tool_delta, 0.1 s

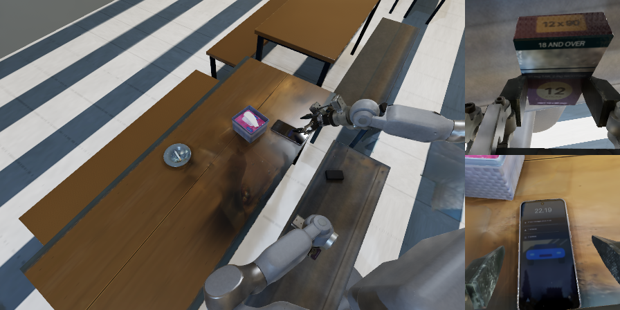R 304 833 680, -60 70 39, 54 0 84, 88. L 336 1045 171, 20 98 -3, 67 -11 73, 48. Camera 1225, 0 85 52, 100 0 0

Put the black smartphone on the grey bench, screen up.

R484498517496499505501 L466475554502482487457
